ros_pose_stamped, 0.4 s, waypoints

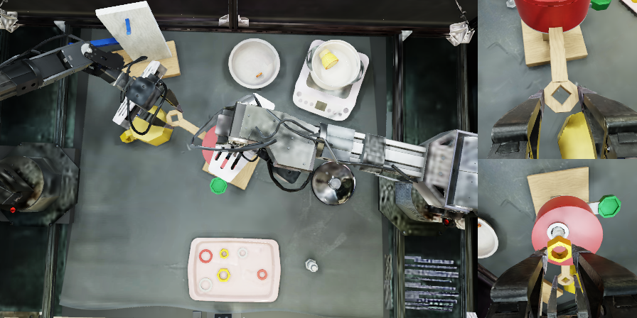R 90 -18 212, 1 0 -100, -87 50 0, 24. L 157 125 115, -39 -65 -65, -86 51 1, 36. Camera 3 -17 860, 9 -1 -100, 3 -100 1
right_pose: {position: {x: 0.0897, y: -0.0183, z: 0.2120}, orientation: {x: -0.502, y: 0.865, z: -0.001, w: 0.004}}
right_gripper: {position: 0.0243}
left_pose: {position: {x: 0.1568, y: 0.1255, z: 0.1153}, orientation: {x: 0.453, y: -0.787, z: 0.205, w: 0.366}}
left_gripper: {position: 0.0357}

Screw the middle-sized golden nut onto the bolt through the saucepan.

right_pose: {position: {x: 0.0897, y: -0.0183, z: 0.2000}, orientation: {x: -0.502, y: 0.865, z: 0.000, w: 0.005}}
right_gripper: {position: 0.0000}
left_pose: {position: {x: 0.1559, y: 0.1260, z: 0.1156}, orientation: {x: 0.453, y: -0.787, z: 0.205, w: 0.366}}
left_gripper: {position: 0.0000}
